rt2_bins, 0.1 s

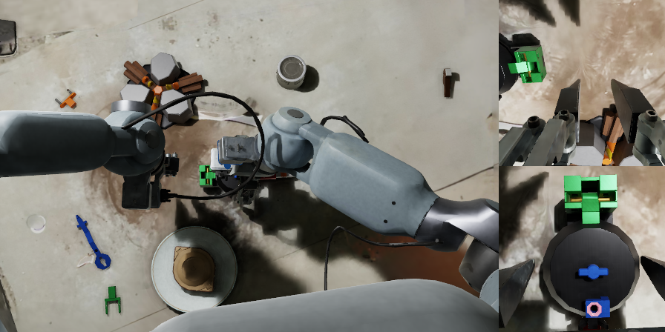R 343 21 31, 3 32 -95, 100 -10 0, 92. L 355 157 104, 5 -2 -100, 16 99 -1, 27. Camera 117 19 1204, 20 -3 -98, -14 -99 0

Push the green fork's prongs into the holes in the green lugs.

0 128 127 128 132 128 128 22 124 131 127 129 131 129 185
